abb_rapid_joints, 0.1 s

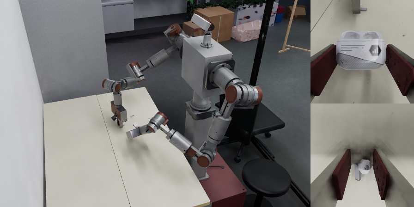R joints 149 -83 -133 -66 42 109 25, 501 -182 13, 0 0 -100, 21 -98 0, 24. L joints -105 -91 137 -104 -34 70 27, 452 -2 73, 13 -75 -65, -98 -18 0, 53. Camera 827 1413 1290, -28 -78 -56, -94 34 0
T_ROB_R: MoveAbsJ [149.1,-83.4,-132.8,-65.5,41.5,109.0,25.1], vmax, fine, tool0;
T_ROB_R: g_MoveTo 24.4;
T_ROB_L: MoveAbsJ [-104.8,-90.6,137.3,-104.4,-34.1,70.2,27.2], vmax, fine, tool0;
T_ROB_L: g_MoveTo 53.3;

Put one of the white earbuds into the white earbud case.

T_ROB_R: MoveAbsJ [149.0,-83.5,-132.7,-65.5,41.4,109.1,25.5], vmax, fine, tool0;
T_ROB_R: g_MoveTo 18.0;
T_ROB_L: MoveAbsJ [-104.7,-90.9,137.4,-104.5,-34.4,70.2,27.2], vmax, fine, tool0;
T_ROB_L: g_MoveTo 12.7;
